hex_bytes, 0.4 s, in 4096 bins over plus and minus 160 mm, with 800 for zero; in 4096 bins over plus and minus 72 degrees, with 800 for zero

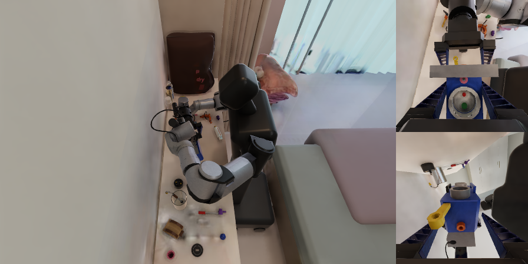R -38 954 678, 22 -2 -98, 94 -25 22, 98. L -41 937 657, 11 84 53, 94 -26 21, 76. Camera 1118, 0 79 61, 100 0 0

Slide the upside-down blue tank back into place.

8007F97FF8098097F901980E8087FA800804802A96
